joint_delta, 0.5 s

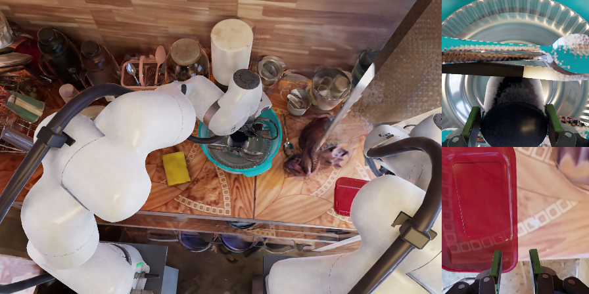R joints 6 -1 -43 -147 -5 142 -117, 340 -542 115, -9 1 -100, 99 -7 -9, 34. L joints -26 18 -12 -123 5 139 -31, 449 -68 112, -1 0 -100, -15 -99 0, 71. Camera -15 -36 1150, 37 2 -93, 8 -100 1

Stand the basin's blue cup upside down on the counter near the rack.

R500500500500500500500501 L499486498500499492499452
